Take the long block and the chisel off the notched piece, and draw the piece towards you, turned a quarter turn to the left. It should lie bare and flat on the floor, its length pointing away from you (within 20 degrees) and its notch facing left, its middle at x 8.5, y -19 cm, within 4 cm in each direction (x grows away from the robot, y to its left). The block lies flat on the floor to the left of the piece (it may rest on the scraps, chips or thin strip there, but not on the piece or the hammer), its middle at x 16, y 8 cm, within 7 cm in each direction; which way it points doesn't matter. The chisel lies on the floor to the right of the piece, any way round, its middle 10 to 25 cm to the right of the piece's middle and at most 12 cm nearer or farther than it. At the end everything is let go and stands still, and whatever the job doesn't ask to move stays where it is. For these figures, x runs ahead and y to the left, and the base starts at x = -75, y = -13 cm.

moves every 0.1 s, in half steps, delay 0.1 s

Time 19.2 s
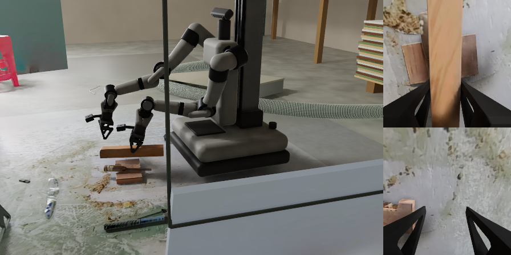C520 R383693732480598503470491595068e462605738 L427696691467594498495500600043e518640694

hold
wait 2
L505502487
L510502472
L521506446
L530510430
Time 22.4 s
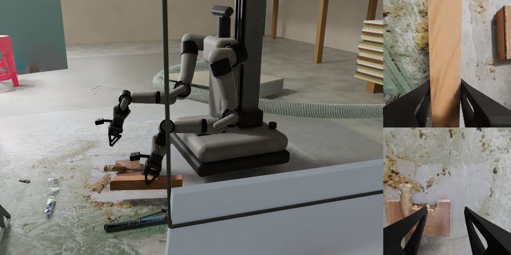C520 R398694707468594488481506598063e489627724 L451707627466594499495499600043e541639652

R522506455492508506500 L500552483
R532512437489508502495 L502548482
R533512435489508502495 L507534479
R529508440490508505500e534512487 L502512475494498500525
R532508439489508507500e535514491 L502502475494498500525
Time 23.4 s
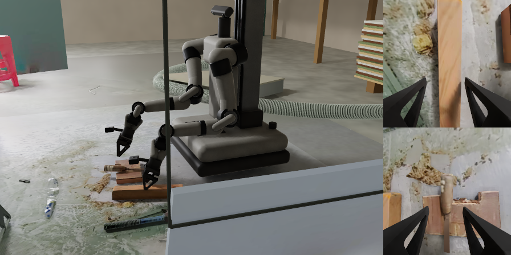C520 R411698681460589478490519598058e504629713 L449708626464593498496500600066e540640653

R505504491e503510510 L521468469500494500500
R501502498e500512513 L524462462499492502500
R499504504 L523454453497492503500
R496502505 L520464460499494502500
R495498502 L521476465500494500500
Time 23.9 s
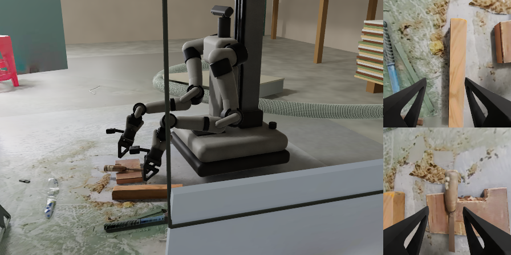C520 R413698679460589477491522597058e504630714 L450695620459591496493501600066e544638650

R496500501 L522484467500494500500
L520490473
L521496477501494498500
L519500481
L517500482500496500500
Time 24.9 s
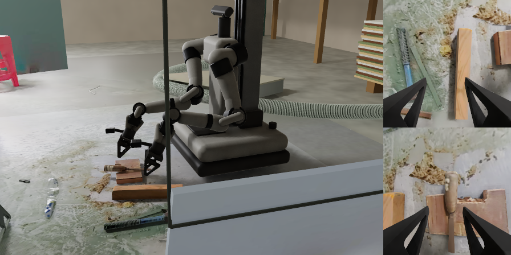C520 R412698679460589478491521597058e504630714 L451686614455589495491501600066e546637647

L517510489
L517512489
L517510489
L517510489
L511508493
L507508498
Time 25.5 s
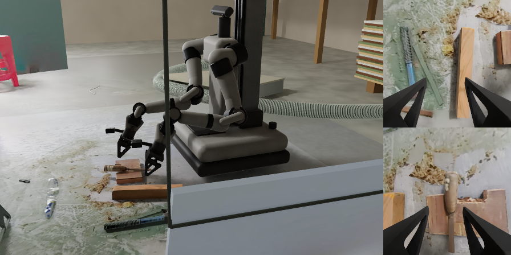C520 R412698679460589478491521597058e504630714 L452686612456590494490501599066e547637646

L505506498
L505506498
L503504499
hold
hold
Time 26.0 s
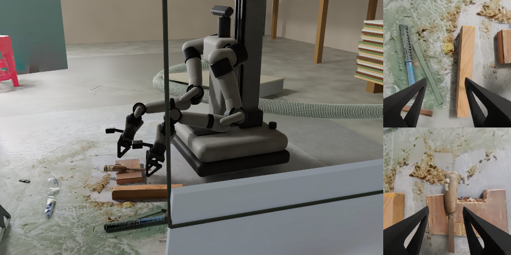C520 R412698679460589478491521597058e504630714 L453687612457590494489501599066e547637646

hold
R496512501499502504500
R492522499498502506500
R491542497498502506500
R487556500498502506500
R493554495
R495546496
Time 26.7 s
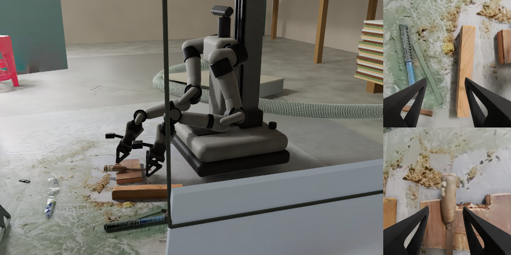C520 R410707679455587479492520598058e501630715 L453687612457590494489501599066e547637646

R496534494
R496528494e475500517
R498514495497500501460e485502514
R496504505500500500460
R497500503500500500460
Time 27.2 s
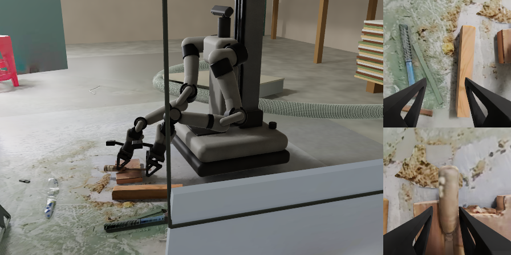C520 R410714677455586477491522597037e496629718 L453687612457590495489501599066e547637646

R496500499499500502471
R496498499499500502471
R496498499500500500471
R499488497
R498474499
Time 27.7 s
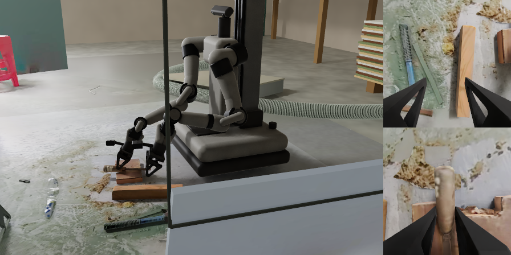C520 R409714678454586477492521597031e497629718 L453687612457590494489501599066e547637646

R499456502
R506444496
R507454498
R506470500
R508492501
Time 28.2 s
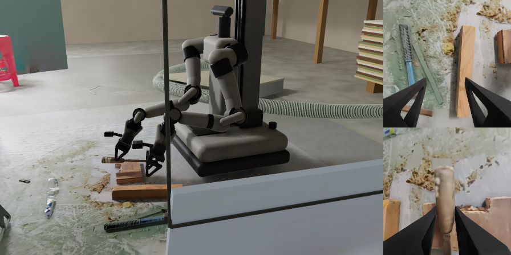C520 R408702678454586477492521597031e501631716 L453687612457590494489501599066e547637646

R506500500
R504502499
R504502499
R504502499
R504502499
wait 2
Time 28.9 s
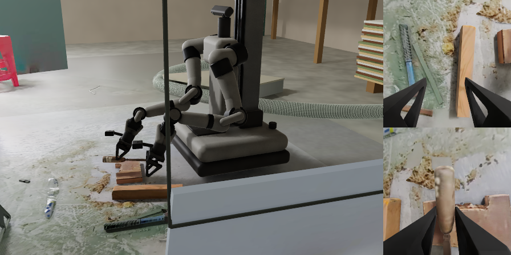C520 R409702679455586478492521597031e502631716 L453687612457590494489501599066e547637646

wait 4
R497502514
R495502526500496500490
R489500549497492501490
R490504566498490499490
R489504556499494502490
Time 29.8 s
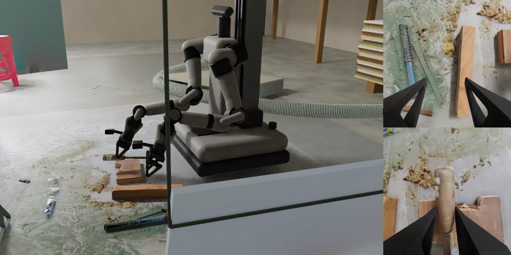C520 R408701685455586476489521597031e503633720 L453687612457590494489501599066e547637646

R489504551499492502490
R485500561498490499490
R481498574500490500490
R479496573499490502490
R479498578499490502490
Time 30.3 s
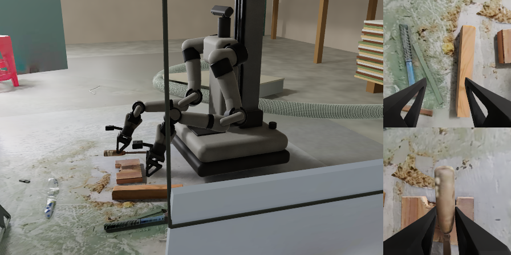C520 R406702699458586473481521596031e502638730 L453687612457590494489501599066e547637646

R481500578499490502490
R479500578499490502490
R480498576499490502490
R482498576499490502490
R494508572499492502490
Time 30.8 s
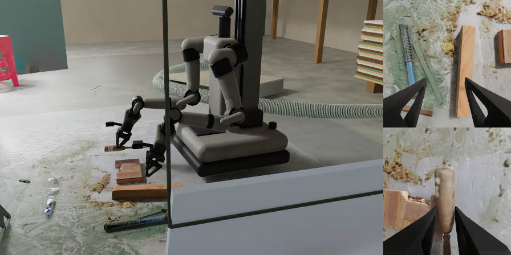C520 R403703717460586469472521594031e501641744 L453687612457590494489501599066e547637646

R507522570500494500490
R514526556
R526540547
R531546538
R524536528
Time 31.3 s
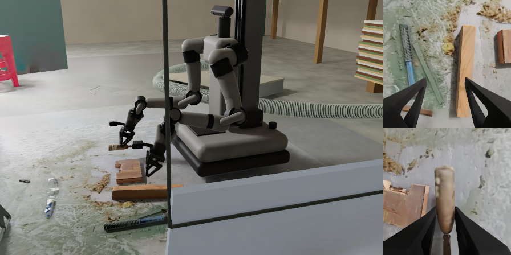C520 R406708730461587468469520593031e503643754 L453687612457590494489501599066e547637646

R514538520
R501538509
R499536504
R497530503
R489512500499498504521
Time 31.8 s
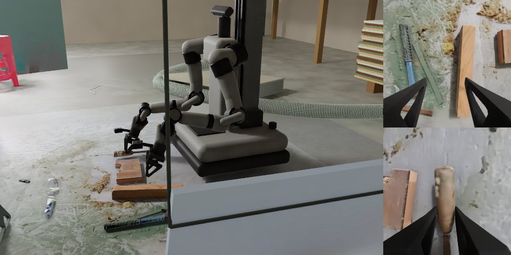C520 R411719734462587468469520593031e506644756 L453687612457590494489501599066e547637646

R487498502499500504521
R489494502499500504519
R491496501
R493498502
R493498502
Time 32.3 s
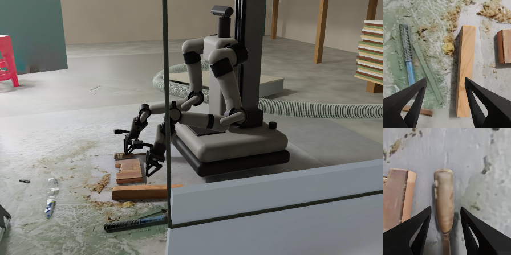C520 R410720733462587468468520593050e506644756 L453687612457590494489501599066e547637646

R495500502
R497488503
R499476502499500497500
R503456499500500494500
R506446494503500491500
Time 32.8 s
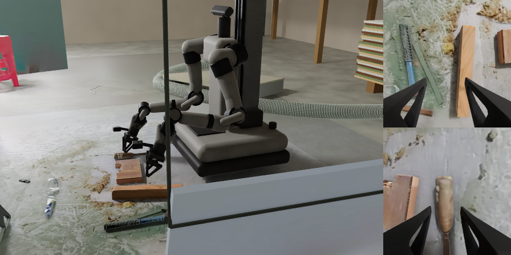C520 R409715734461586468469521593050e505644755 L453687612457590494489501599066e547637646

R495442465508504496500
R491450433513506500500
R493470415514508503508
R495486424514510503508
R496496437514508503505
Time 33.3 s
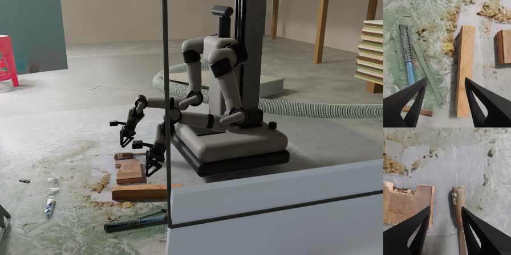C520 R407704723460589478474513596055e504643747 L453687612457590495489501599066e547637646

R499502460506504502500
R497498467506504502500
R495500471508504503500
R498500468506504502500
R497498472506502502500
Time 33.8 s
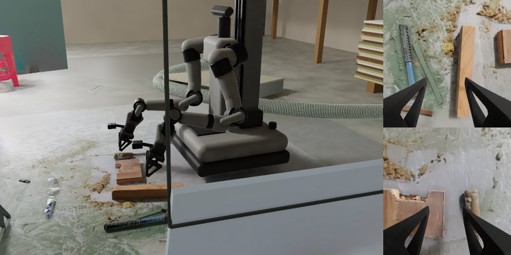C520 R407704714458590485479506598057e503641737 L453687612457590495489501599066e547637646

R498498476506502502500
R500500483
R499500485504502501505
R499502485506502500505
R500500481
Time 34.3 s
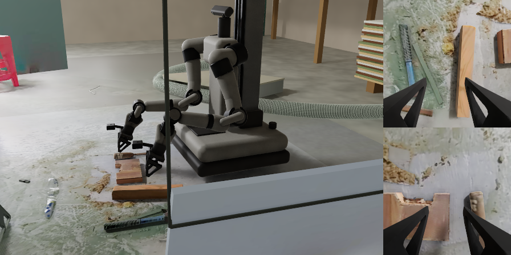C520 R406703710457590489481503598060e502639733 L453687612457590495489501599066e547637646

R498498482504502501500
R497500490
R500502494
hold
hold
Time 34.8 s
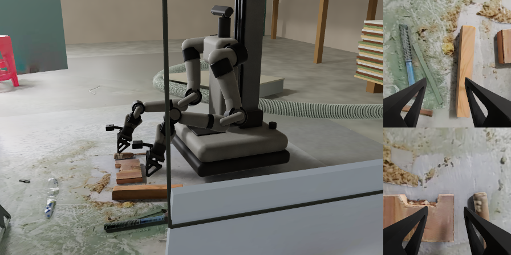C520 R406703707457590491482501598061e501638730 L453687612457590495489501599066e547637646

hold
R494514500
R488526498501498503500
R479542493
R473556497501500504500
R482538496
R488530492
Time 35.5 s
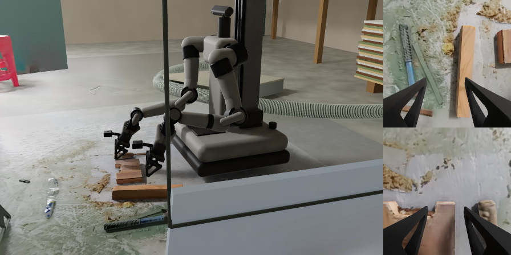C520 R402712706455589491481500598061e496635730 L453687612457590495489501599066e547637646

R485532495e470478488
R492528499e477482488
R498522493
R497522490
R498516495
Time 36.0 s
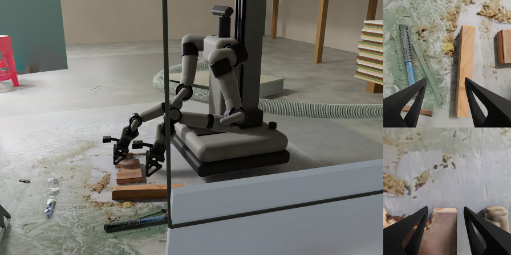C520 R400719705454588492481499598061e490631728 L453687612457590495489501599066e547637646

R500506500500500500460
R497500501501500503460
R499502502500500500460
R502502501500500500460
R500502500500500500460
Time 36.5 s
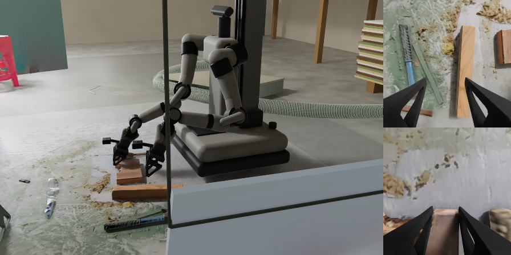C520 R400720705454588491480499598043e489630728 L453687612457590495489501599066e547637646

R502504501500500500460
R500492500
R500482500
R502476501
R500474494
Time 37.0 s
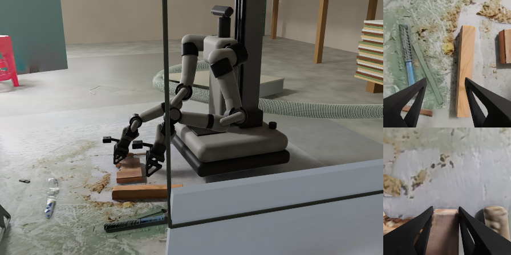C520 R400719707453588493482498598043e490631728 L453687612457590495489501599066e547637646

R501482492
R501492492
R503498491
R501498490
R501498492
